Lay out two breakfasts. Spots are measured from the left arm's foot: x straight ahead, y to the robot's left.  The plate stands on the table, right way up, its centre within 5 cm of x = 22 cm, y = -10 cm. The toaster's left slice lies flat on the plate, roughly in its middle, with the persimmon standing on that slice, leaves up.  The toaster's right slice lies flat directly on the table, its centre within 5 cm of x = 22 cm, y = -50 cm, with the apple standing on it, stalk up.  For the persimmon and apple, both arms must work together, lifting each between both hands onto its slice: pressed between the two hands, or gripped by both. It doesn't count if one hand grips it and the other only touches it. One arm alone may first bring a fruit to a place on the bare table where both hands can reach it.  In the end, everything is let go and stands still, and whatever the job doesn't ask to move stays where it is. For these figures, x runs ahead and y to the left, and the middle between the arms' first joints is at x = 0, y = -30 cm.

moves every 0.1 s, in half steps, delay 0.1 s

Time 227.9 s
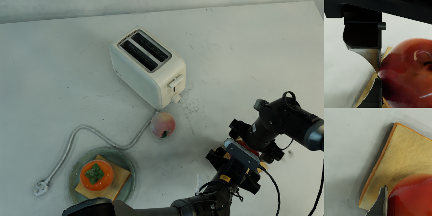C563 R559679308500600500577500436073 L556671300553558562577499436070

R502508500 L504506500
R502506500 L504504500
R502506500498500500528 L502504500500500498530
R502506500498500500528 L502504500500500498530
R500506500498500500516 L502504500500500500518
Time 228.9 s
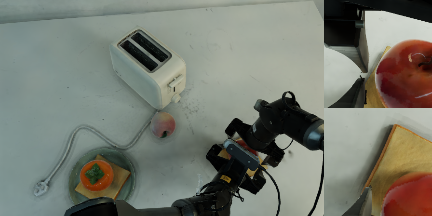C563 R559679309500600500577499436099 L557672300553558562577498436099

R505478507 L485492485
R511450511 L471482465
R515430513 L460468454
R513442507 L467470465
R513444507 L469472469
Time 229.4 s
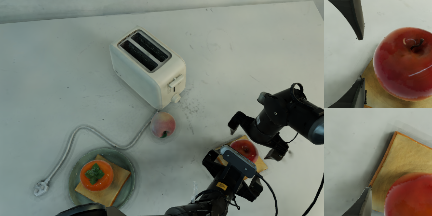C563 R561673312500600500577500436099 L553670295553558561577498436099

R514448505 L469474471
R513446507 L467476469
R510458503 L474480477
R506474499 L476484482
R502486496 L477484484
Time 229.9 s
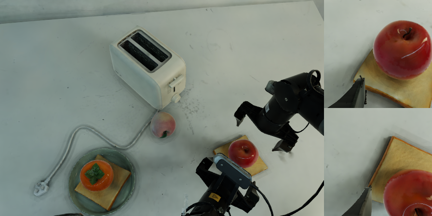C563 R563665314500600500577499436099 L548665289553558562577498436099

R502490496 L479484484
R502490496 L481486484
R500490496 L481486486
R500492496 L481488488
R500492496 L483488488
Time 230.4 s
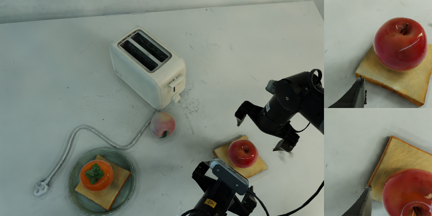C563 R563664314501600499577499436099 L546663286553558562577498436099

R500490496 L485490489
R500490496 L487492493
R500492496 L490494497
R500492498 L492496501
R500492498 L492496499
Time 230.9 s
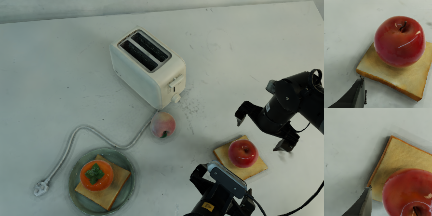C563 R563664314501600499577499436099 L544662284553558562577498436099

R500492496 L492496499
R500492496 L492496501
R500492498 L492496499
R500492498 L492496499
R500492496 L492496501
R500492498 L494496501
R500492498 L494496501
R500492496 L494496501
R500492496 L494496501
R500492498 L494496501
R500492498 L494496499
R500492496 L496496500
R500492496
R500492498
R500492498
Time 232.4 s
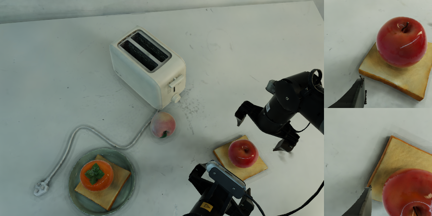C563 R563664314501600499577499436099 L544661284553558562577498436099

R500492496
R500492496
R500492498
R500492498
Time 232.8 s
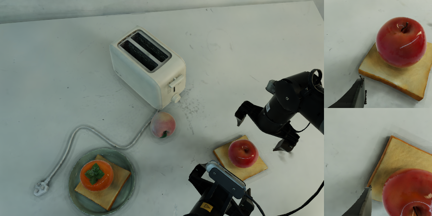C563 R563664314501600499577499436099 L544661284553558562577498436099

done
